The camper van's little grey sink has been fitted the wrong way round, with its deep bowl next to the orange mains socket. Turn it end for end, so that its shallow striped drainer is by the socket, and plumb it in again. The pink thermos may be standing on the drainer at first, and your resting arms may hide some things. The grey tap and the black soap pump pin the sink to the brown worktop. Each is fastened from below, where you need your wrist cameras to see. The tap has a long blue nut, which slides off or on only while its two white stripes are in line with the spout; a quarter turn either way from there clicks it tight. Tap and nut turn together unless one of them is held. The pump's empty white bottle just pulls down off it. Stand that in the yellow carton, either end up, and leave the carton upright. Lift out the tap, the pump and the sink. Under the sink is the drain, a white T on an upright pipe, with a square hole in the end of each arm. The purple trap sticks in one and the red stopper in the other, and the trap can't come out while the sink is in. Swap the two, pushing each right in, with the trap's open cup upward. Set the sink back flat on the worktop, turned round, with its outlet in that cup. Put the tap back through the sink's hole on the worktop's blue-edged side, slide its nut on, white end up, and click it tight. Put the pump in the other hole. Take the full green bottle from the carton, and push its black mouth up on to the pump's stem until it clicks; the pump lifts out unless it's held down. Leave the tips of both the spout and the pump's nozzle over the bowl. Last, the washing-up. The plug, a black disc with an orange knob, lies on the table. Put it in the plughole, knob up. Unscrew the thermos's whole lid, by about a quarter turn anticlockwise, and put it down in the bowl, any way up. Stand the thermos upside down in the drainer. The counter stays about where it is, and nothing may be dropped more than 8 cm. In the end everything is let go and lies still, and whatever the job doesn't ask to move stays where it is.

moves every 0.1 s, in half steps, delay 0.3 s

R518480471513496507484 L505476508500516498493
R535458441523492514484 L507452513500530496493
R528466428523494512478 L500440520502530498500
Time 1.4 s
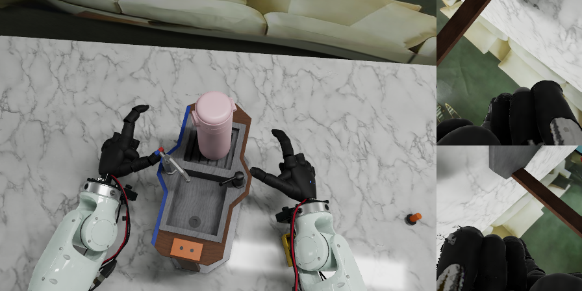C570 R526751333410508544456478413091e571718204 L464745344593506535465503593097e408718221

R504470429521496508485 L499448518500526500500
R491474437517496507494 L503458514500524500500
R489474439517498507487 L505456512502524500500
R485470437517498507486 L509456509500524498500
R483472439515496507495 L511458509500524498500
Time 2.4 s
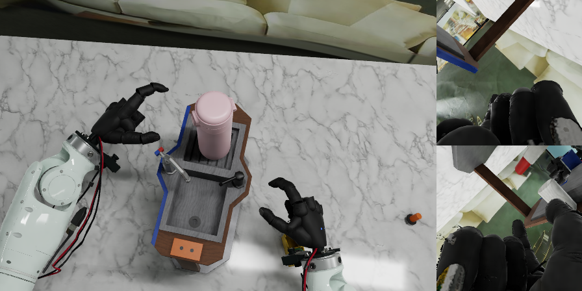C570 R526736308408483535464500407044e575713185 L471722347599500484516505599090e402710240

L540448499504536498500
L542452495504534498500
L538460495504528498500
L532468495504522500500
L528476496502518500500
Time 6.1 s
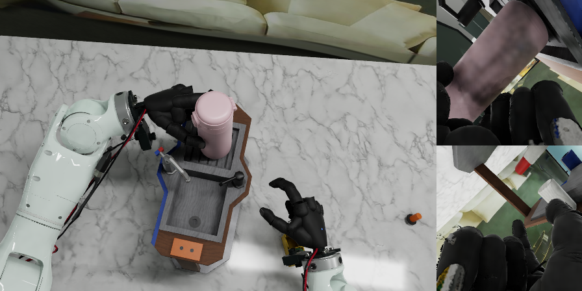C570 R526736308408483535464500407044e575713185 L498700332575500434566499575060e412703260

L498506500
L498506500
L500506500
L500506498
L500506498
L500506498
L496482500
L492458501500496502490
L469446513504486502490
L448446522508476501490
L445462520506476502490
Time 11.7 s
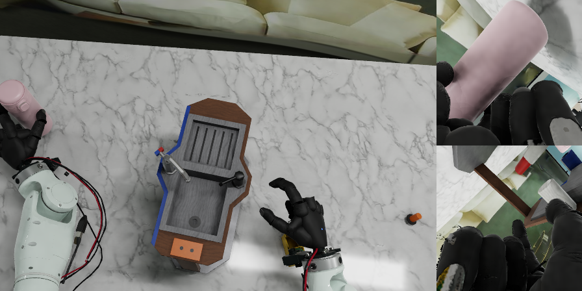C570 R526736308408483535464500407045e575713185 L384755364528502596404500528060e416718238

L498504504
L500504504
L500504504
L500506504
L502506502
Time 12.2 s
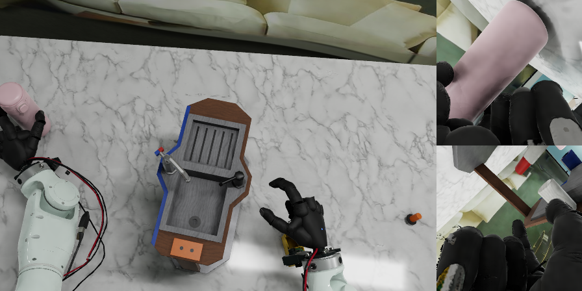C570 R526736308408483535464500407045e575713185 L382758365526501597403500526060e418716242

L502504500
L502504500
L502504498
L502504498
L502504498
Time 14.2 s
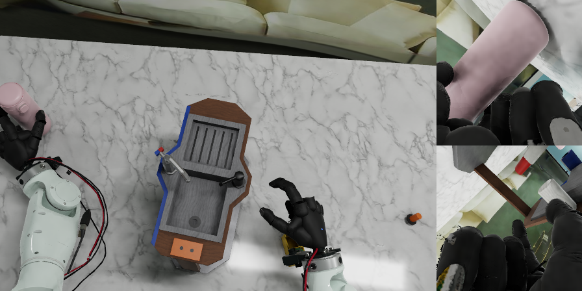C570 R526736308408483535464500407045e575713185 L382758366526497597403499525060e418715246

L502510496
L502510496
L498498500502500500490
L498494504502500500488
L498494502502498500494
L498494502
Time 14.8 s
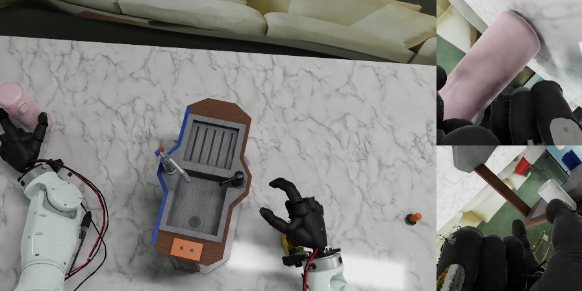C570 R526736308408483535464500407045e575713185 L382761365526500597403501526065e419715245

L498494502
L498494502
L498494502502500500528
L498494502502500500528
L498494502502500500515
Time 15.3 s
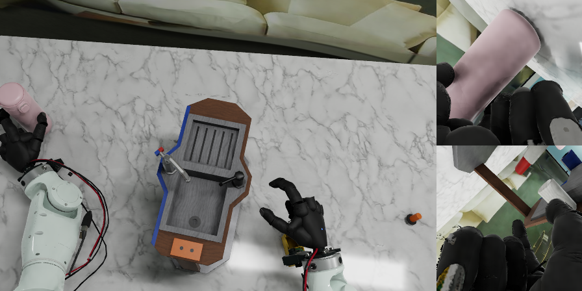C570 R526736308408483535464500407045e575713185 L382761365525499597403501525060e419715245

L498494502
L498494502
L496494502
L496496500
L490498473
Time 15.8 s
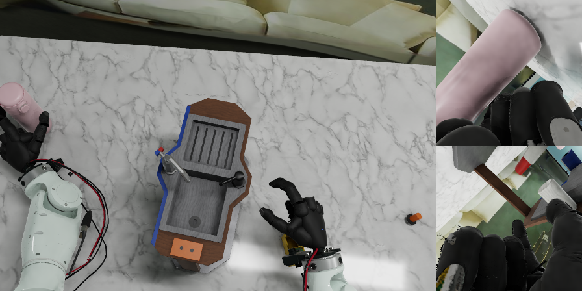C570 R526736308408483535464500407045e575713185 L383760365526499597403501526084e418716244

L483498443
L492500422500506500500
L508494421500514498500
L510494445500512500500
L522490454502516500494
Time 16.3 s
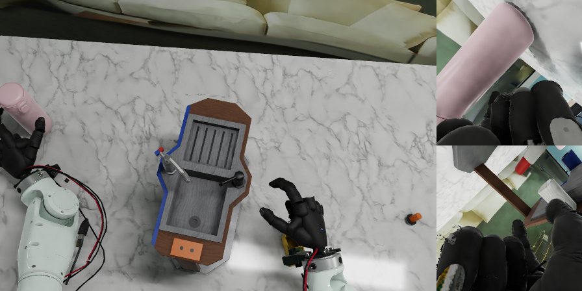C570 R526736308408483535464500407045e575713185 L381759357527498596404501527084e416718235

L543480454504524496494
L544480450504524496500
L549482454502526498500
L555480460502528498500
L551480466502526500500
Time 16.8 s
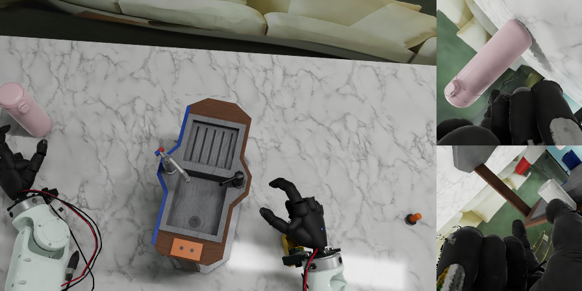C570 R526736308408483535464500407045e575713185 L389756345543494590410503543080e411720217

L556482469502526500491
L562480473502528498491
L558484475502526498500
L559482479502526498500
L565482479502530498500
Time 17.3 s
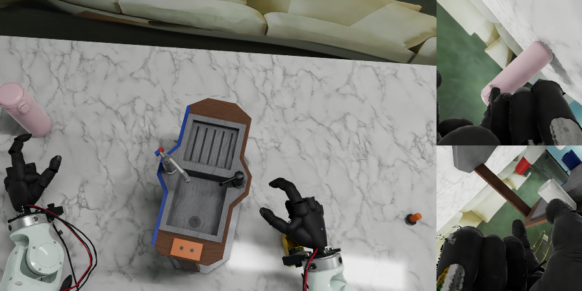C570 R526736308408483535464500407045e575713185 L403750337563491577423504563070e406718206

L561482481504528500500
L561484483502526500491
L567484483502528500491
L563482485502526500500
L563484485502526498500
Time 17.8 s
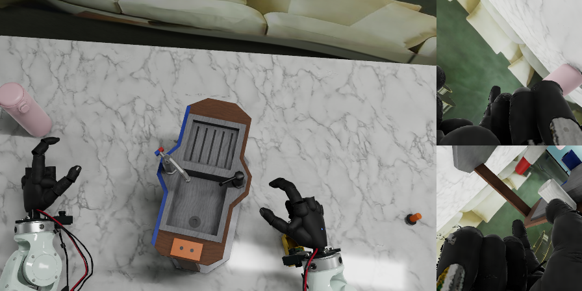C570 R526736308408483535464500407045e575713185 L418746332579489561439504580066e402715202

L569482482502528498500
L563484485502526500500
L561480485504526498492
L567480483504528498492
L563482485502526500500
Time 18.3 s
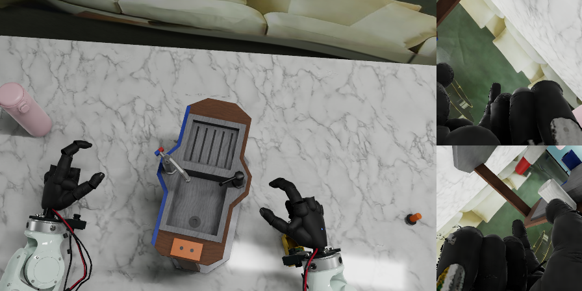C570 R526736308408483535464500407045e575713185 L434742328591487540460503592061e399714203

L563482485502528498496
L563480483504528498500
L557484483502524500500
L535490491502514500500
L529488492502512498500
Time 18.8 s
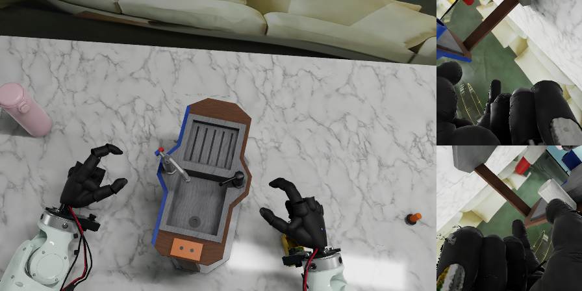C570 R526736308408483535464500407045e575713185 L450738324597484517483501599049e397713206

L529492492500514498500
L529492492502514500500
L524492494502510500500
L520494494500508500500
L518494495500508500500
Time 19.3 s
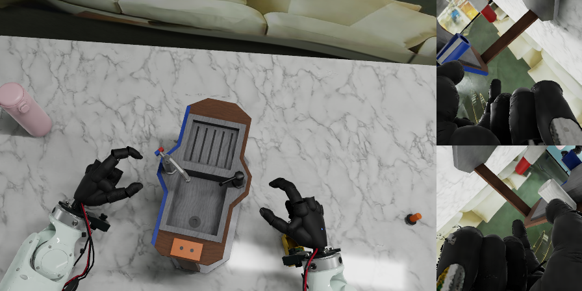C570 R526736308408483535464500407045e575713185 L459736321598483505495500600049e397713210

L516494495502506500500
L516494495502506500500
L516496495500506500500
L514496497
L508496497
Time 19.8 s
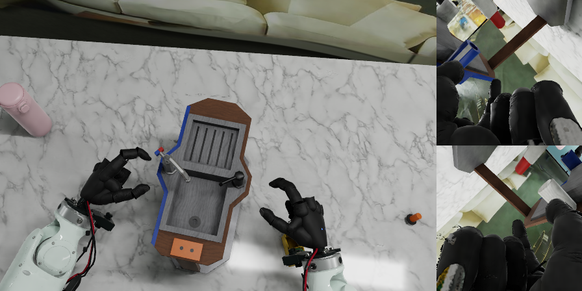C570 R526736308408483535464500407045e575713185 L462735320598483499501500600049e397713211

hold
hold
hold
hold
R472496506
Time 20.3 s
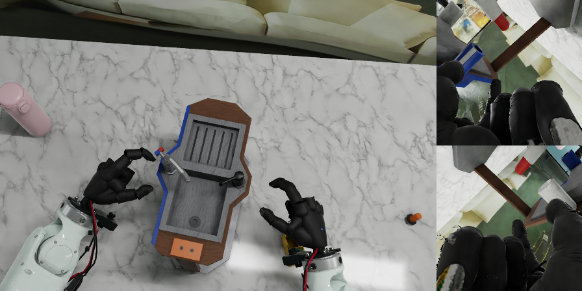C570 R526736308408483535464500407045e574713185 L464734320598482497503500600049e397713212

R451494510498502500500
R449488510
R458488507
R467492509
R469492509
R475494508
R484496503
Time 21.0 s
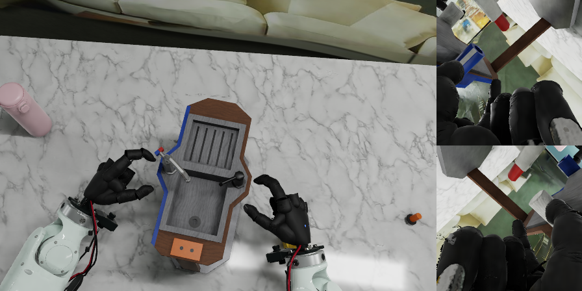C570 R517735310408483536463499407045e570716186 L464734319598483497503500600049e397713212

R488496505
R488496505
R485494507
R485496507
R485496507
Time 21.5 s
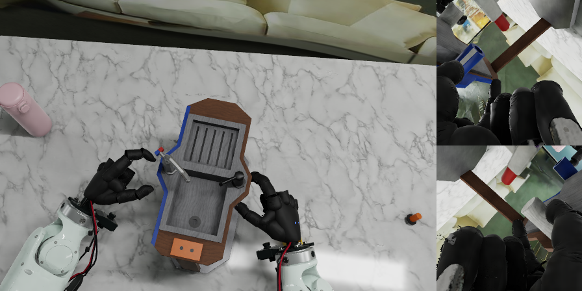C570 R512734311408483536463499407045e568717188 L464734319598483497503500600049e397713212

R488498505
R494498502500500500460
R498500500500500500460
R498500500500500500478
R498500500500500500479
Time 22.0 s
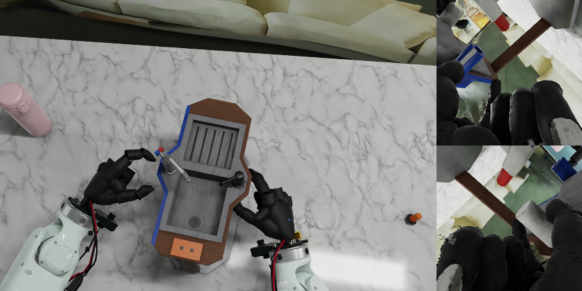C570 R510733312408483536463499407024e566718189 L464734319598483497503500600049e397713212

R498500500500500500479
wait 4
R498514500
R498526498
R500534498
R500534500
R514520497
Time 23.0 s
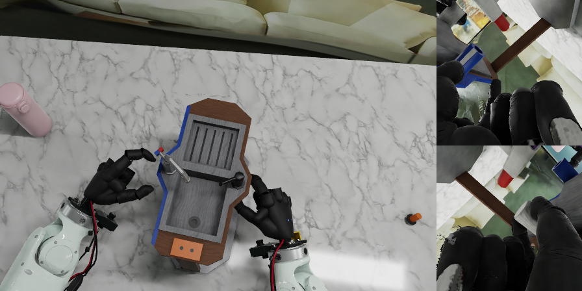C570 R510736312408483536463499407024e566718189 L464734319598483497503500600049e397713212

R527506492
R537500487
R537502485
R540494499500496502490
R543484511500492504490
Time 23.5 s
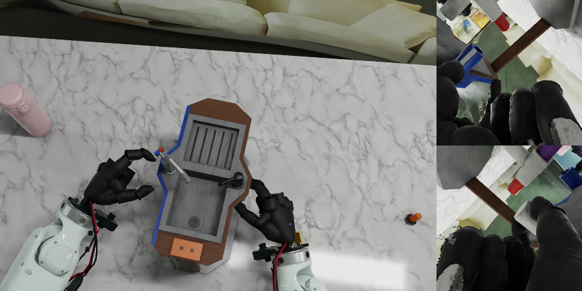C570 R513740310408483536464499407024e568718190 L464734319598483497503500600049e397713212

R546478520502490504490
R546478520502490504490
R543454541502482502490
R537426559502474500490
R525420560506478498490
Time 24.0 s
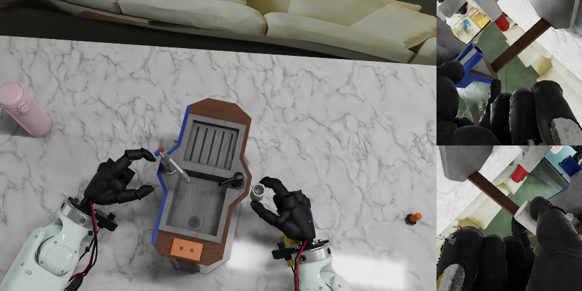C570 R522737312407479529470498405024e574715192 L464734319598483497503500600049e397713212

R510438545506484498490
R501452536502486500490
R499450536502486498490
R495452539504486498490
R491454541504486498490
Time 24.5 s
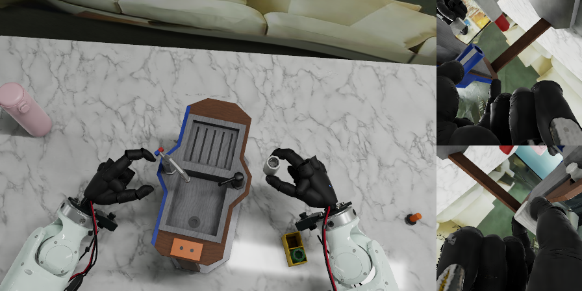C570 R526723323403479512488498401024e582713205 L464734319598483497503500600049e397713212

R487456541502486498490
R487454541502486500490
R478460548502484500490
R466466557502480498490
R461468559502478498490
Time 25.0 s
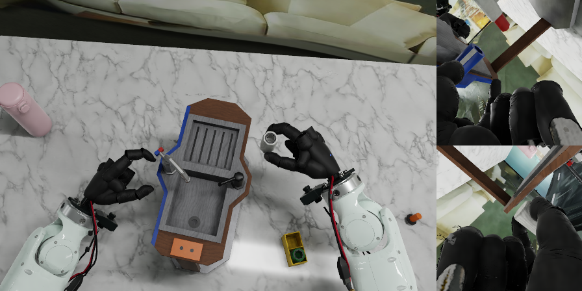C570 R524713332402480499501499400024e582711219 L464734319598483497503500600049e397713212

R460482553502482498490
R461498543502486500490
R464506533502488500490
R472506528502492500490
R480502524500494500490
